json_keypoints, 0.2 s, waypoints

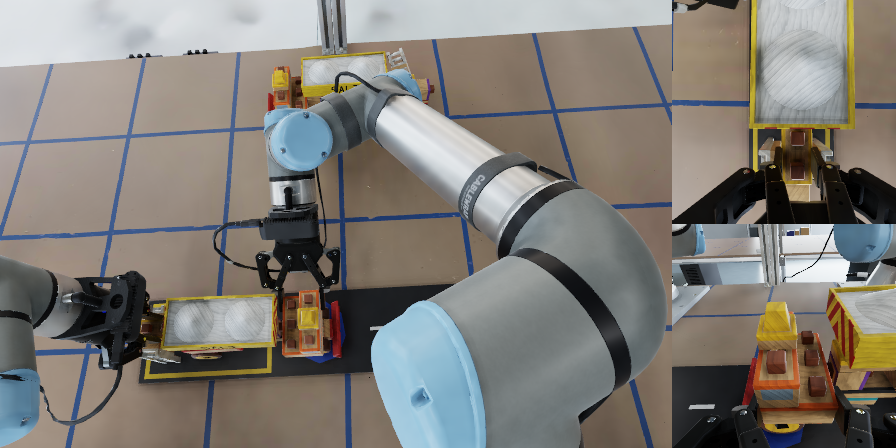R 362 66 81, -85 -1 -52, -1 100 -1, 65. L 327 304 120, 1 -22 -98, -100 -1 0, 31. Camera 197 -27 807, 40 4 -92, -3 -100 -6
{"right": {"points": [464.4, 67.3, 143.4, 362.4, 23.8, 81.0, 361.7, 108.4, 80.6]}, "left": {"points": [325.9, 329.5, 236.9, 301.1, 303.2, 119.6, 352.5, 303.9, 119.9]}}

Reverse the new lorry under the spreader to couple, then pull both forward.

{"right": {"points": [464.1, 69.0, 142.4, 362.0, 45.4, 80.0, 361.5, 89.4, 79.7]}, "left": {"points": [326.0, 329.7, 237.1, 316.8, 303.4, 119.9, 336.9, 303.7, 120.0]}}
